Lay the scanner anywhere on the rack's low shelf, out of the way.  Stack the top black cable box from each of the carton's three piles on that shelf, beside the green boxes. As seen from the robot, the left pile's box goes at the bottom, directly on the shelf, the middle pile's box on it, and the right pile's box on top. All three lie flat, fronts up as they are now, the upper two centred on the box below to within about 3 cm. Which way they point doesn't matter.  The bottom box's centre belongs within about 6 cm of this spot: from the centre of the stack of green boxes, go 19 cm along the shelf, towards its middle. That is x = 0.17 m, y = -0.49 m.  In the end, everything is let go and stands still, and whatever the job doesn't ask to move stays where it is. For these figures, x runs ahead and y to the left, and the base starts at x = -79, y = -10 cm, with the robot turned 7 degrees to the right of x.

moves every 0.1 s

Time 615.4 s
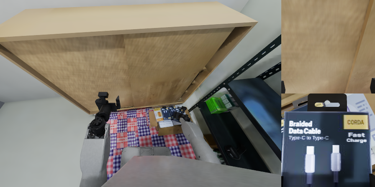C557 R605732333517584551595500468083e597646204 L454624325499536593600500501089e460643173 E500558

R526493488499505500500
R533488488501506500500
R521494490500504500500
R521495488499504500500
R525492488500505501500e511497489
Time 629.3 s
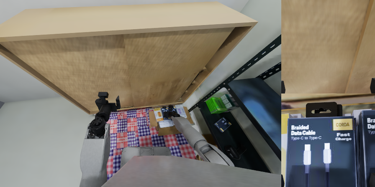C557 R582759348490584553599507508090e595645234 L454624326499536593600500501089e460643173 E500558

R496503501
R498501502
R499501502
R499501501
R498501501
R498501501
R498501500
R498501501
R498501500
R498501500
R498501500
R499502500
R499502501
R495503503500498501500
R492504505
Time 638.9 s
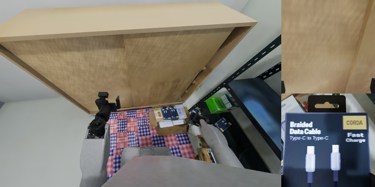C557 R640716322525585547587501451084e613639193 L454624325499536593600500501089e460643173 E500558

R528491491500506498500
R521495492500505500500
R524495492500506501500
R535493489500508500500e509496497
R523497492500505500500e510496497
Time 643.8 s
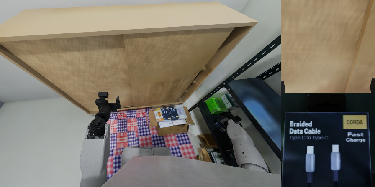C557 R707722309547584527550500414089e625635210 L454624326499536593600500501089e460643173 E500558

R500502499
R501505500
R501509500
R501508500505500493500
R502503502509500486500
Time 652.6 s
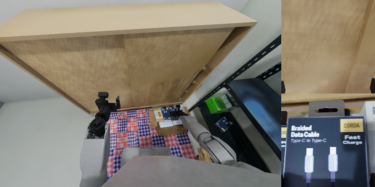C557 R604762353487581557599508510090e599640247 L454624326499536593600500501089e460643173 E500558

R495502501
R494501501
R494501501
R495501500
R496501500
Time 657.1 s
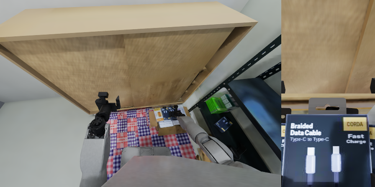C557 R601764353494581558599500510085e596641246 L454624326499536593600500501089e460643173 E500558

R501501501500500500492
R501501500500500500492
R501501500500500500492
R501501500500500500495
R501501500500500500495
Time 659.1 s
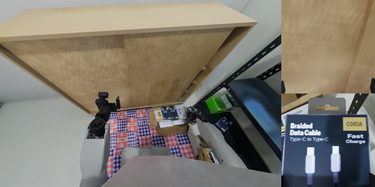C557 R635719330521581554593500464083e619637199 L454624325499536593600500501089e460643173 E500558

R538471469500514500500
R534479475500512501500
R529487481500510501500
R526491483500509501500
R516493490500506500500
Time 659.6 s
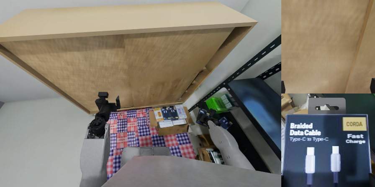C557 R653710319532581549584499446083e620635189 L454624325499536593600500501089e460643173 E500558

R521494491500507500500
R528496491500508500500
R535495488500510500500
R524498492500507500500
R524502493500506500500
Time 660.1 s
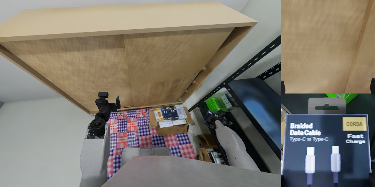C557 R666706316538581545577499436083e620635189 L454624325499536593600500501089e460643173 E500558

R529504493500507500500
R537504492500509500500
R528500496501507500500
R525501499501506500500
R530504498501507500500
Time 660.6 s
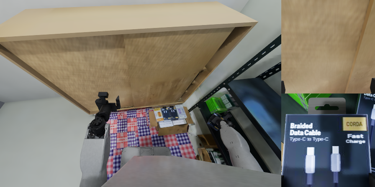C557 R679709311542582539569500428083e620635191 L454624325499536593600500501089e460643173 E500558

R537505497501509500500
R529501498501506499500
R528501500501506499500
R532504498501507500500
R536504498501508500500
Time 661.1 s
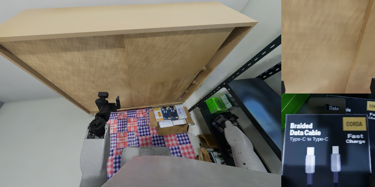C557 R694712309546582534560500420083e622636197 L454624326499536593600500501089e460643173 E500558

R530500499501506499500
R522503500501504499500
R517507501501504500500
R516507500500504500500
R513506501
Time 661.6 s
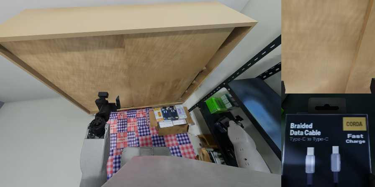C557 R703715307549582530553499415083e624635202 L454624326499536593600500501089e460643173 E500558

R511504502501502500500
R509502502
R506503502
R503505502
R502506502
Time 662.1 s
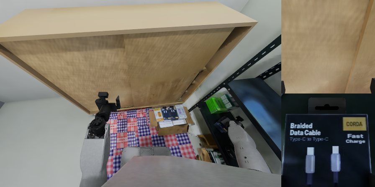C557 R706717307549582530552500415083e624635204 L454624326499536593600500501089e460643173 E500558

R501507502
R501506502
R500505501
R500503500
R500503499
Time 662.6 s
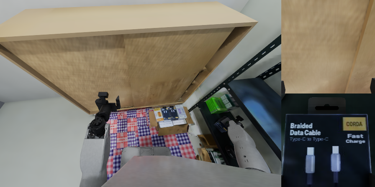C557 R707717308549581530552500415083e625635206 L454624326499536593600500501089e460643173 E500558

R500503499
R500503500
R500502500
R500503499
R500503499
R500502500
R500502500
R500503500
R500503499
R500502499
R500502499500500500514
R500502500500500500507
R500502500500500500505
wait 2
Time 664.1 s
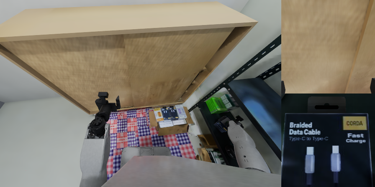C557 R707718308549581530552500415089e624635206 L454624326499536593600500501089e460643173 E500558

hold
R501505500
R501509500
R501507500504501493500
R501502502509501486500
R497502500504500495500
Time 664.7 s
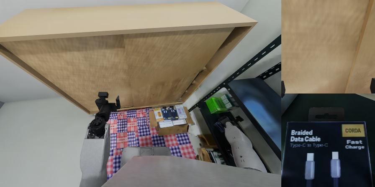C557 R708718309558573535551500414090e623636205 L454624326499536593600500501089e460643173 E500558

R492506495497499506500
R497497499495499509500
R500494501495500508500
R501491501497500505500
R502488503499500503500
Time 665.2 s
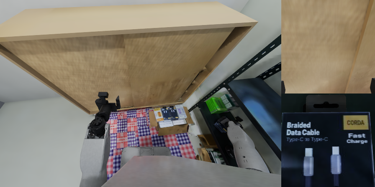C557 R706718307548582530552501415090e624635205 L454624326499536593600500501089e460643173 E500558

R502486503501500499500
R502484502503500496500
R500491500502500496500
R501498497
hold
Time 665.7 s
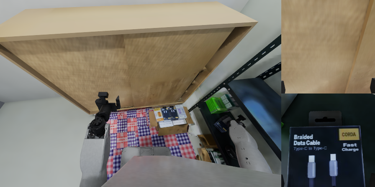C557 R707712309551580532552501415090e624635202 L454624326499536593600500501089e460643173 E500558

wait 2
R487493499
R474487498500499500500
R472489499
R468498497500497501500
R465501496500497501500
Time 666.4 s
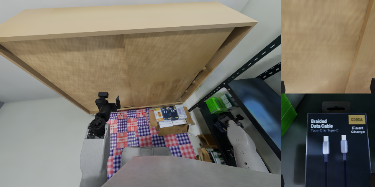C557 R697707308552579533554500416090e620636196 L454624326499536593600500501089e460643173 E500558

R469502496500497501500
R467502497500497501500
R468500498500497500500
R470499498500497500500
R481502498
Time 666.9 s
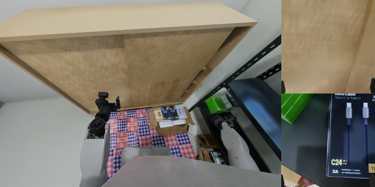C557 R681707307549579536558501418090e615638189 L454624326499536593600500501089e460643173 E500558

R486501498500499500500
R486500499500499500500
R486500499
R486501499500498501500
R489502499
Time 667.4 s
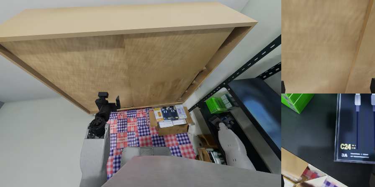C557 R676706306548580537559501419090e612638187 L454624326499536593600500501089e460643173 E500558

R491501499e489506499
R491501500e488507500
R488502501
R490501501500499500500
R495500501
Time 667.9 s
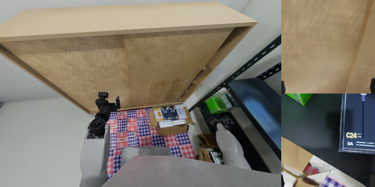C557 R671707306548580537560501420090e609639186 L454624326499536593600500501089e460643173 E500558

hold
hold
hold
hold
hold
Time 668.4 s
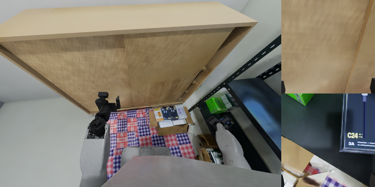C557 R671707306548580537560501420090e609639186 L454624326499536593600500501089e460643173 E500558

hold
hold
hold
hold
hold
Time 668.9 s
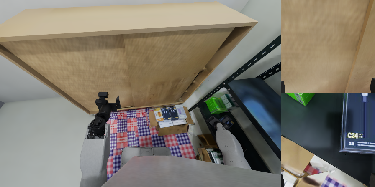C557 R671707306548580537560501420090e609639186 L454624326499536593600500501089e460643173 E500558

hold
hold
hold
hold
hold
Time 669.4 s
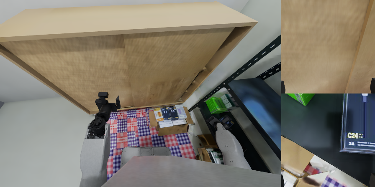C557 R671707306548580537560501420090e609639186 L454624326499536593600500501089e460643173 E500558

done
